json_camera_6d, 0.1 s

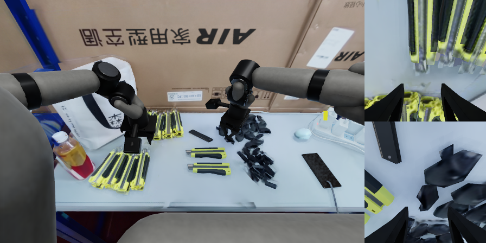R 179 38 662, -1 71 71, 59 -57 57, 46. L -131 66 606, -1 70 71, -100 -3 1, 42. Base. Camera 550, 1 -70 -72
{"right": {"position": [0.179, 0.038, 0.662], "rotation": [-0.806, -0.425, 0.411, 0.592, -0.566, 0.574], "gripper": 0.046}, "left": {"position": [-0.131, 0.066, 0.606], "rotation": [-0.029, 0.711, -0.703, -1.000, -0.027, 0.013], "gripper": 0.042}, "base": [0.000, 0.000, 0.000]}

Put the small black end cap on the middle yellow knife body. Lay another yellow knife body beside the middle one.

{"right": {"position": [0.182, 0.042, 0.670], "rotation": [-0.800, -0.431, 0.417, 0.600, -0.569, 0.563], "gripper": 0.040}, "left": {"position": [-0.131, 0.072, 0.614], "rotation": [-0.036, 0.712, -0.701, -0.999, -0.034, 0.017], "gripper": 0.042}, "base": [0.000, 0.000, -0.001]}
